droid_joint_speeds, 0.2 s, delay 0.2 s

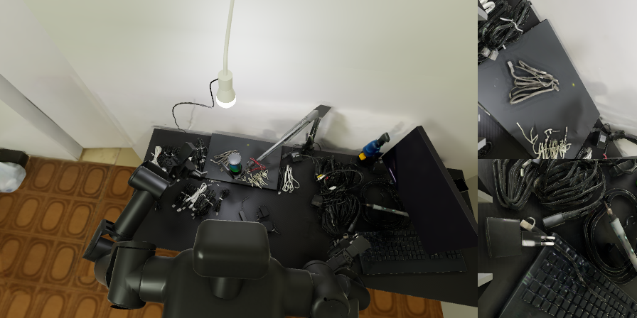R joints 53 -11 -29 -135 -66 37 -46, 171 -446 85, 39 -42 -82, -73 -68 0, 73. L joints -8 36 -15 -119 15 60 -30, 463 173 156, 50 -50 -71, -71 -71 0, 107. Camera 4 -14 1261, 41 2 -91, 9 -100 2

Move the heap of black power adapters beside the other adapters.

[-0.05, 0.00, 0.03, 0.09, 0.05, -0.03, 0.07, 0.31, 0.00, 0.00, 0.00, 0.00, 0.00, 0.00, 0.00, 0.00]
